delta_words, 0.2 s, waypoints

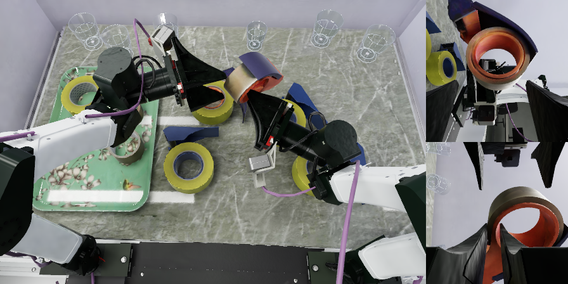R 70 509 322, -88 -12 45, 5 -99 -16, 14. L 2 475 334, 95 -1 31, 4 -99 -15, 86. Camera 731, -1 92 40, 100 2 0

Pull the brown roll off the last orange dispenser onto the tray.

R down 2 away 1 tipnear 1 cw 1 close 14 L right 16 up 11 away 5 tipaway 1 ccw 1 tipright 1 open 1
